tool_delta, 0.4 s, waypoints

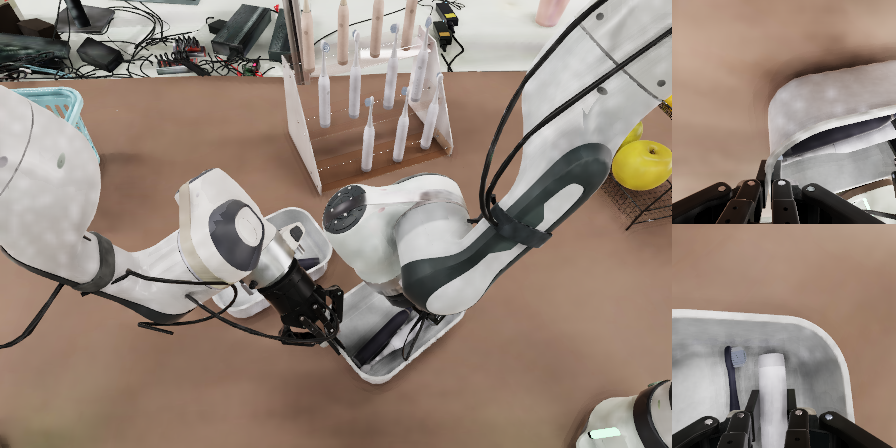R 166 736 339, 44 90 1, 58 -27 -77, 24. L 0 706 269, 55 74 -39, 77 -27 58, 8. Camera 769, 0 80 59, 100 0 0

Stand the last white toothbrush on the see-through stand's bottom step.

R509514440500497500476 L502498503501500499492
